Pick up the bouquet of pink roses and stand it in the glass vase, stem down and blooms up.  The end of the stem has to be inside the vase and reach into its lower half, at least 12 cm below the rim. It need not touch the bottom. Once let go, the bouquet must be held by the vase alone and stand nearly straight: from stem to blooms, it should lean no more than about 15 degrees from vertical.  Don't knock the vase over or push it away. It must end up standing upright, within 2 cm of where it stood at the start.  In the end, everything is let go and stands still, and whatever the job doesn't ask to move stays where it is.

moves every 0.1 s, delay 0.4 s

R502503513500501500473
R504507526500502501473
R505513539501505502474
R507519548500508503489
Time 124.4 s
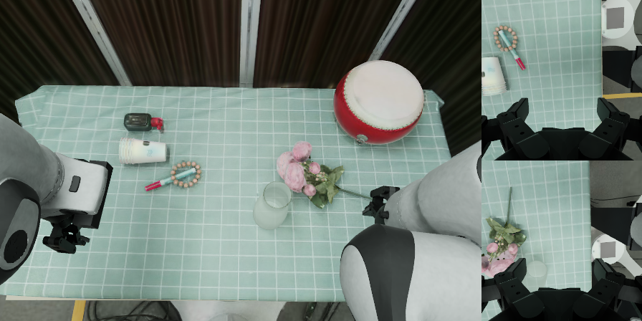C569 R557652275498600497491497400085e548563159 L433650285501600497491497400085e423563169

R507522549498510504500
R506526550498511505500
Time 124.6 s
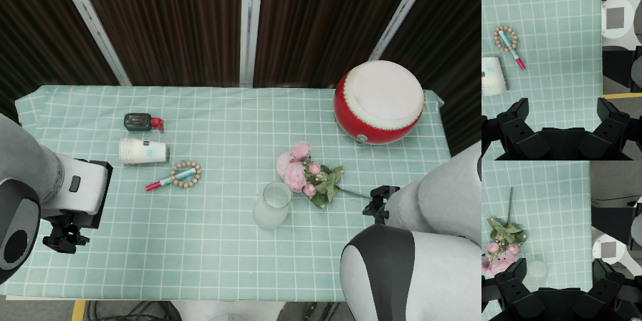C569 R557652276498600498491498400077e548562160 L433650285501600497491497400085e423563169

R507527550498512506500
R507527547499512506500
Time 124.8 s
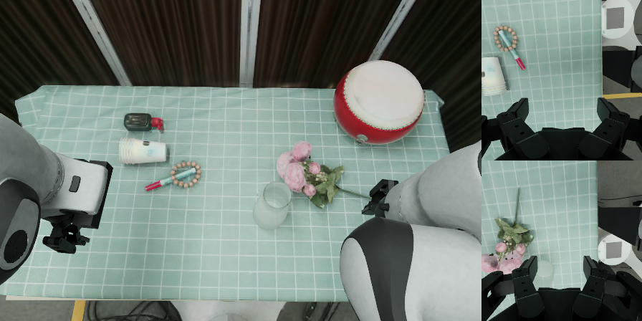C569 R558652280498600501489501401058e548561163 L433650285501600497491497400085e423563169

R507529546499513506500
R507531546500513506500
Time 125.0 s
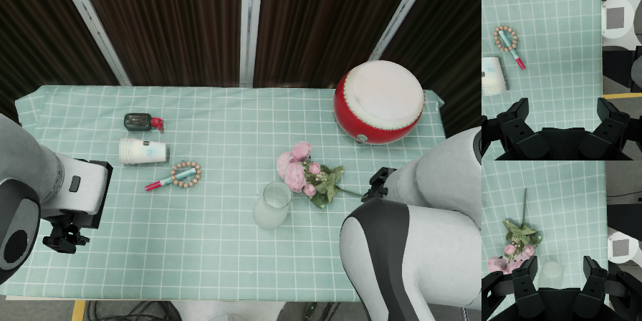C569 R559654286497600502485501401058e549558170 L433650285501600497491497400085e423563169

R506530543500513505500
R505533541500512505500
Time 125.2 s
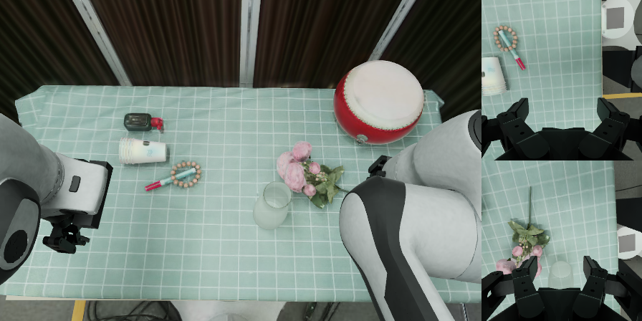C569 R559658293494600502480501402058e550556179 L433650285501600497491497400085e423563169

R504534537500511505500
R503533533500510504500
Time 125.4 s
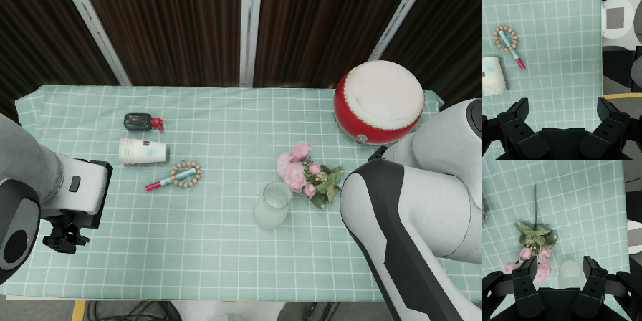C569 R560661299492600503475501403058e550555186 L433650285501600497491497400085e423563169

R503529528499509504500
R502526522499507503500
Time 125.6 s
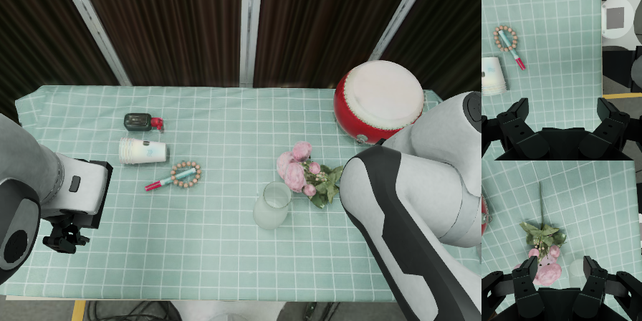C569 R561665305490599505469501405058e551555193 L433650285501600497491497400085e423563169

R501522517499505502500
R501520513499504502500
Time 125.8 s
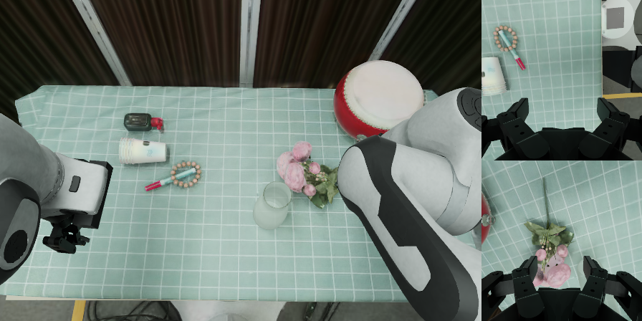C569 R561669309489599506465502406058e552555199 L433650285501600497491497400085e423563169

R500517510500504502500
R499516509500503502500
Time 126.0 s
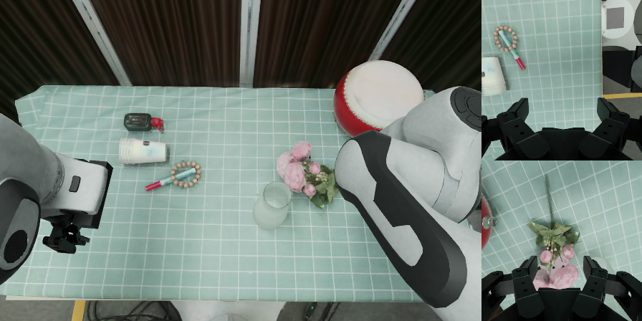C569 R561673313488599506462501408058e552556205 L433650285501600497491497400085e423563169

R499515509500503502500
R498515509500503502500
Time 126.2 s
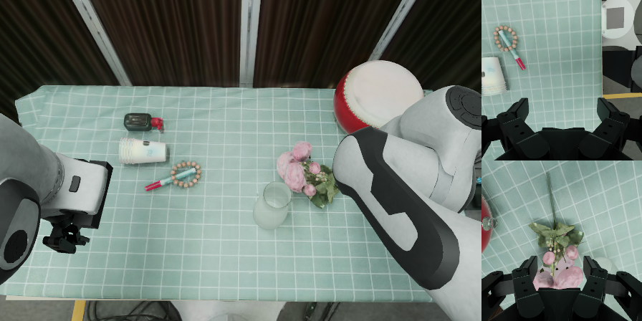C569 R561676315487599506460501408058e553556208 L433650285501600497491497400085e423563169

R498515509
R498513508
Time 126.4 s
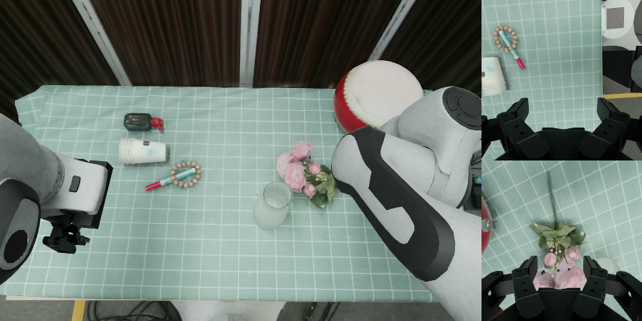C569 R562677315487599506459501409058e553557210 L433650285501600497491497400085e423563169

R498510507
R498508506
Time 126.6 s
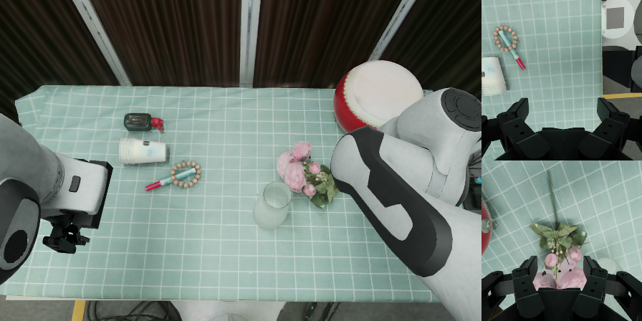C569 R562679316487599507459501409058e553557211 L433650285501600497491497400085e423563169

R498507506
R498506506
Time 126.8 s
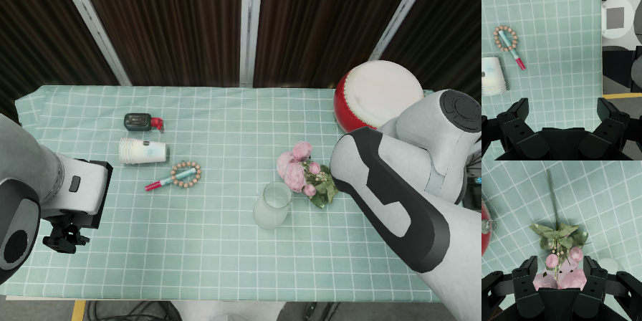C569 R562680316487599507458501409058e553557212 L433650285501600497491497400085e423563169

R498506506
R498507506
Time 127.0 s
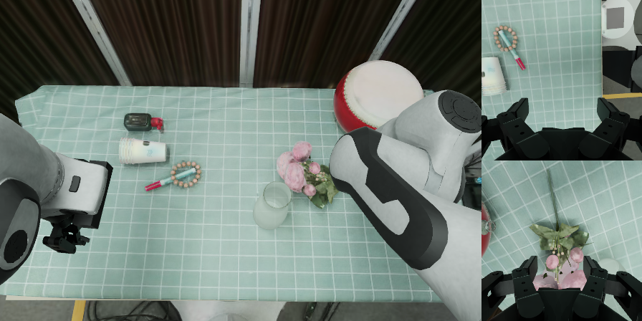C569 R562680316487599507458501409058e553557212 L433650285501600497491497400085e423563169

R497507505
R497507505
R498507505
R498507505
R498507505
R497507505
R497507505
R498506505
R498505505
R498504504
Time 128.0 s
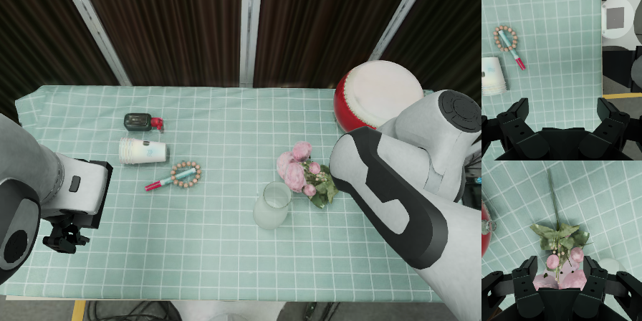C569 R562680317487599507458501409058e553557212 L433650285501600497491497400085e423563169

R498504504
R498504504
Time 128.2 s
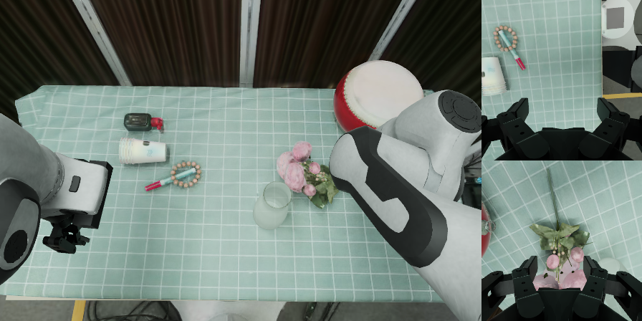C569 R562681317486599507457500410058e553557213 L433650285501600497491497400085e423563169

R498504504
R498504504
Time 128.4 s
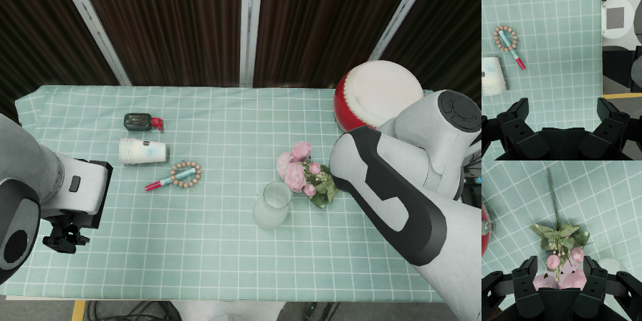C569 R562681317486599507457500410058e553557213 L433650285501600497491497400085e423563169

R498504504
R498504503
R498504502
R499502501
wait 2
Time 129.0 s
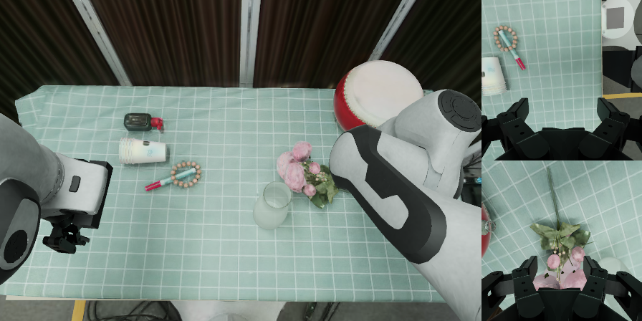C569 R562681317486599507457500410058e553558214 L433650285501600497491497400085e423563169

hold
hold
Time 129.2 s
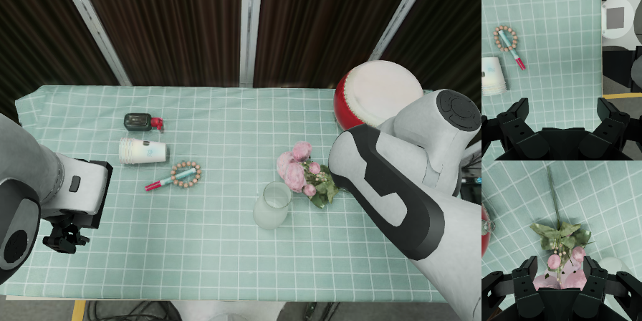C569 R561682318486599507456500410058e553558215 L433650285501600497491497400085e423563169

R495514501
R492528503
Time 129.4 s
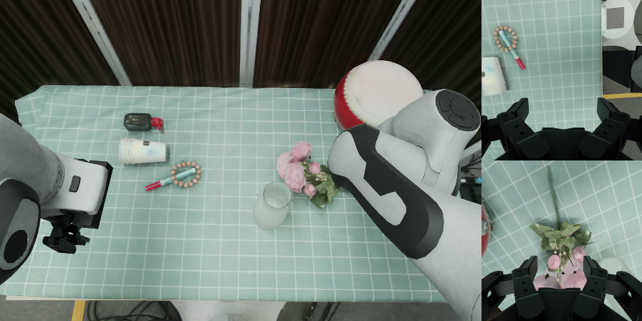C569 R561682318486599507456500410058e553558215 L433650285501600497491497400085e423563169

R492532502
R491542501
R492546500
R492547500
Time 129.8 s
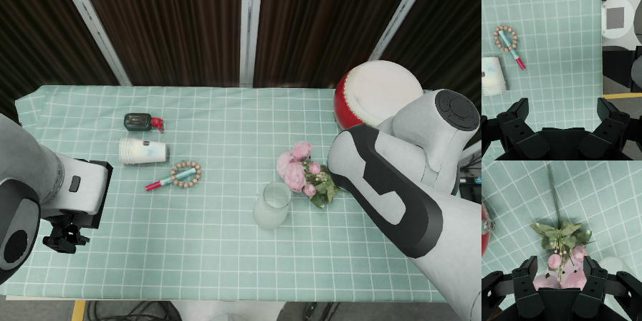C569 R561683319485599507456500410058e553558216 L433650285501600497491497400085e423563169

R495534499
R496530498
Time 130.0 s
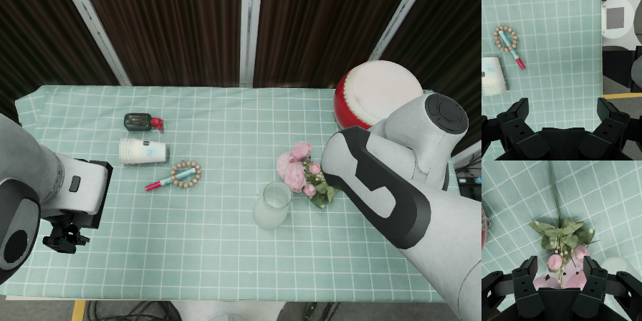C569 R559688320485599507456500410058e553559219 L433650285501600497491497400085e423563169

R496524499
R496521501
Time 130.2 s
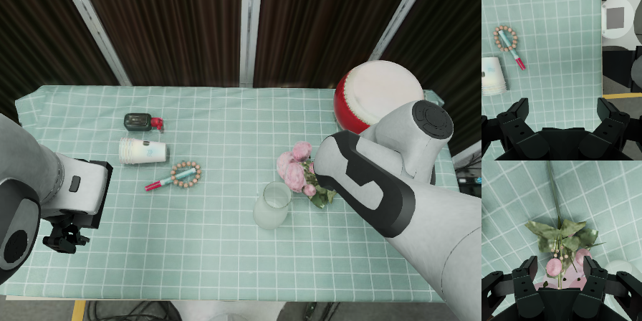C569 R558694320485599507456500410058e553561224 L433650285501600497491497400085e423563169

R497520501
R497516501
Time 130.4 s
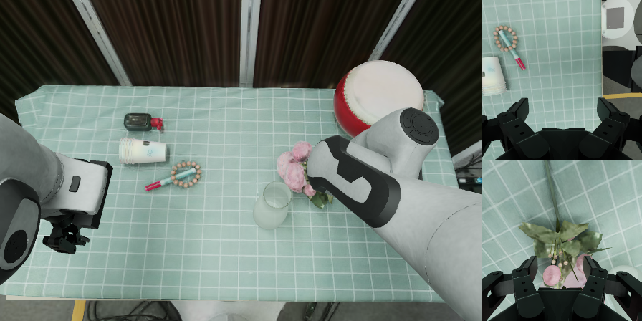C569 R557701320485599507456499410058e553563229 L433650285501600497491497400085e423563169

R498514501
R499511502
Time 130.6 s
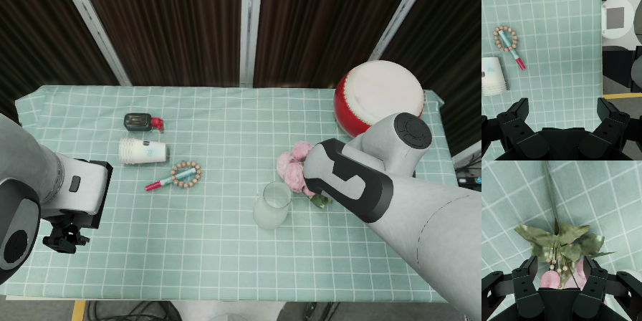C569 R556704320485599507456499410058e553564231 L433650285501600497491497400085e423563169

R499510503
R499509503
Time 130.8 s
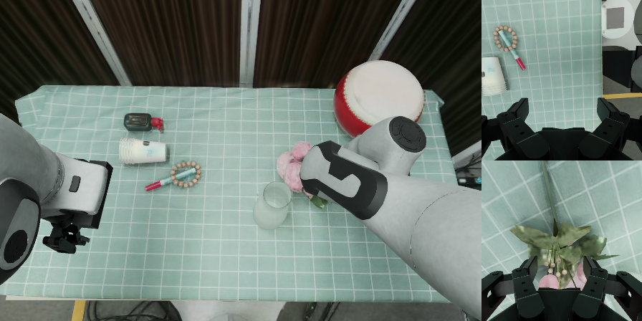C569 R556707320486599507456500410058e553565233 L433650285501600497491497400085e423563169

R499510503
R499510502
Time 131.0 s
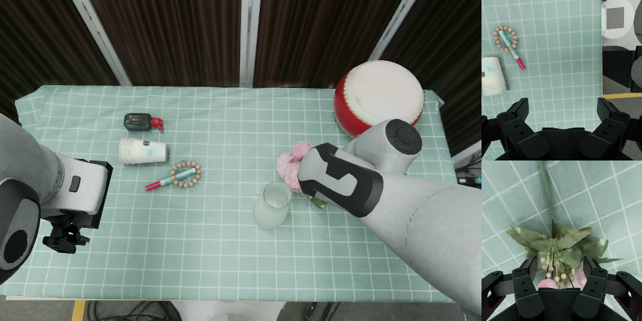C569 R556709320486599506456499410058e553566235 L433650285501600497491497400085e423563169

R499507502
R500504502
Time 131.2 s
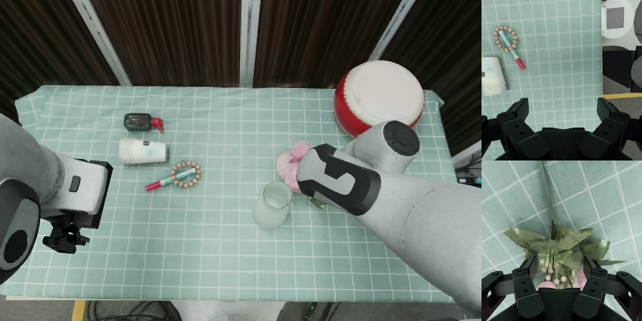C569 R555711320486599506456499410058e553567236 L433650285501600497491497400085e423563169

R500501502
R501500502
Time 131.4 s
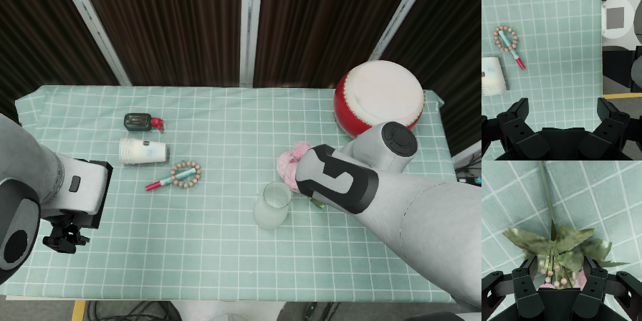C569 R555712320486599506456499410058e553568237 L433650285501600497491497400085e423563169

R501499502
hold
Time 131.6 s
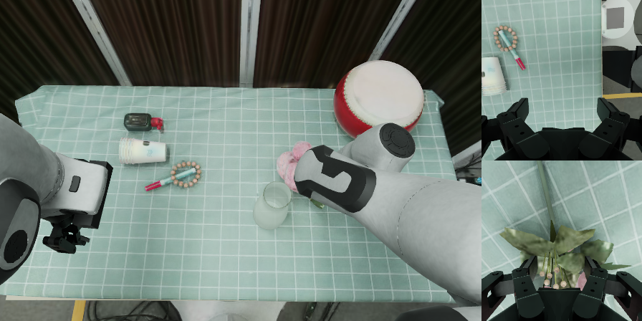C569 R555714320486599506456499410058e553568238 L433650285501600497491497400085e423563169

hold
hold
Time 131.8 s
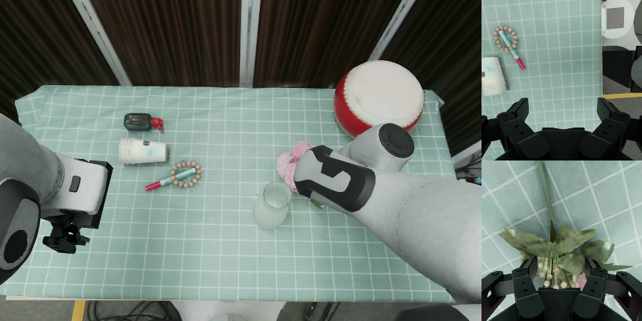C569 R555714320486599506456499410058e553568238 L433650285501600497491497400085e423563169

hold
R501500500500500500460
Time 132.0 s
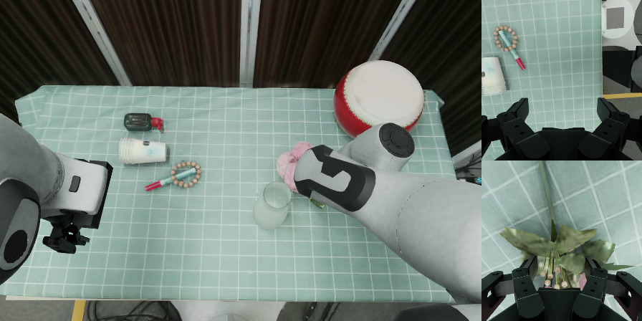C569 R555714320486599507456500410058e553568238 L433650285501600497491497400085e423563169

R501500500500500500460
R501500500500500500460
R501500500500500500460
R501500500500500500473
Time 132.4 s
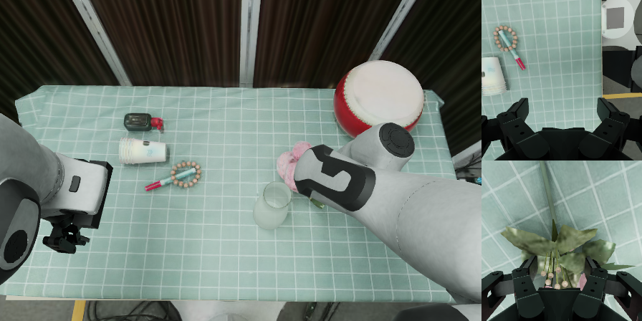C569 R555714320486599507457500410058e553568238 L433650285501600497491497400085e423563169

R500501500500500500473
R500501500500500500473
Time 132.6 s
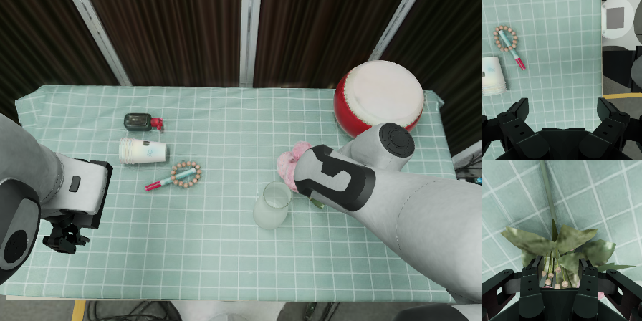C569 R555714320486599507457500410035e553568238 L433650285501600497491497400085e423563169

R500501500
R500501500
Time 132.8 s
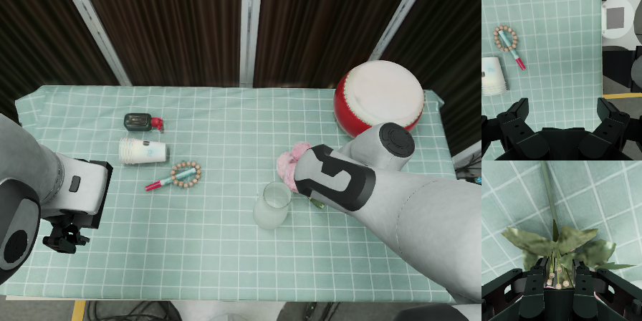C569 R555713321486599507457500410027e553568238 L433650285501600497491497400085e423563169

R500500500
R500500500
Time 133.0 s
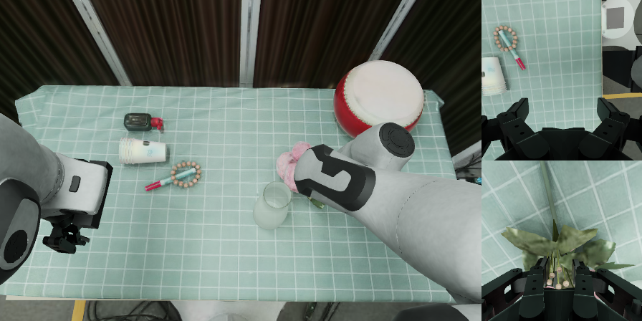C569 R555713321486599507457500410026e553568238 L433650285501600497491497400085e423563169

R500486500
R500472500
R500450499500499504490
R499430496500499508490
R499418492501498515490
R499414490502497521490
R498421487503496524490
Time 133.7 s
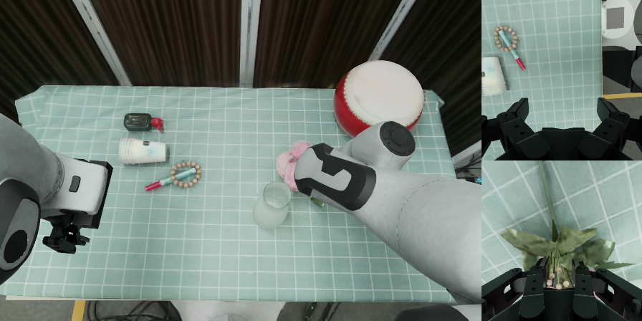C569 R555712322485599508457500410026e553568237 L433650285501600497491497400085e423563169

R496429487503495525490
R494437488503495525484
